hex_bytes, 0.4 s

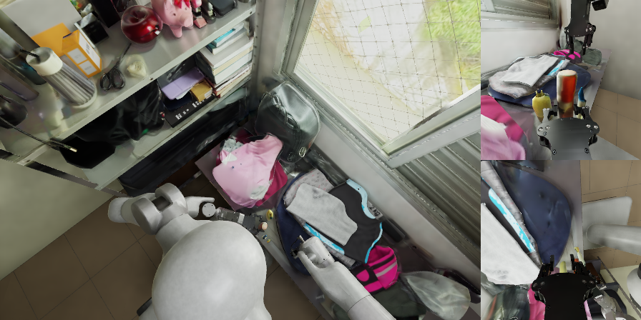R 238 1029 -48, 0 100 0, -84 0 -55, 36. L 99 1115 44, 95 18 -26, -26 0 -97, 35. Camera 1201, 0 95 31, 100 0 0

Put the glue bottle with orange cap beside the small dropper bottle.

8008008008008008007BB7967F9803800800800FFF
